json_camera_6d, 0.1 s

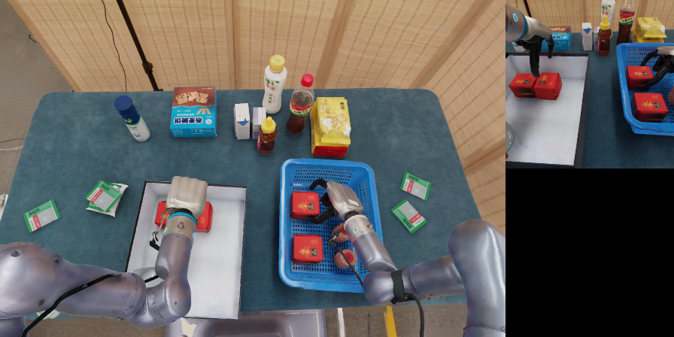R 168 101 819, -78 21 59, 8 -91 42, 86, tips -25 75 131, -35 146 135, -34 80 85, -48 80 71, -62 79 58. L -140 102 732, -3 45 89, 13 -89 45, 83, tips -5 74 136, 7 145 142, 19 78 94, 34 77 79, 51 79 68. Camera 831, 2 -42 -91
{"right": {"position": [0.168, 0.101, 0.819], "rotation": [-0.620, -0.370, -0.692, 0.077, -0.906, 0.417], "gripper": 0.086, "thumb": [-0.025, 0.075, 0.131], "index": [-0.035, 0.146, 0.135], "middle": [-0.034, 0.080, 0.085], "ring": [-0.048, 0.080, 0.071], "little": [-0.062, 0.079, 0.058]}, "left": {"position": [-0.140, 0.102, 0.732], "rotation": [-0.991, -0.130, 0.032, 0.130, -0.886, 0.446], "gripper": 0.083, "thumb": [-0.005, 0.074, 0.136], "index": [0.007, 0.145, 0.142], "middle": [0.019, 0.078, 0.094], "ring": [0.034, 0.077, 0.079], "little": [0.051, 0.079, 0.068]}}

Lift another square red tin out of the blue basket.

{"right": {"position": [0.168, 0.101, 0.819], "rotation": [-0.620, -0.370, -0.692, 0.076, -0.906, 0.416], "gripper": 0.082, "thumb": [-0.024, 0.075, 0.131], "index": [-0.035, 0.145, 0.135], "middle": [-0.034, 0.080, 0.085], "ring": [-0.048, 0.080, 0.071], "little": [-0.062, 0.079, 0.058]}, "left": {"position": [-0.140, 0.102, 0.732], "rotation": [-0.991, -0.130, 0.032, 0.130, -0.886, 0.446], "gripper": 0.089, "thumb": [-0.005, 0.074, 0.135], "index": [0.007, 0.145, 0.142], "middle": [0.019, 0.078, 0.094], "ring": [0.034, 0.077, 0.079], "little": [0.051, 0.079, 0.068]}}
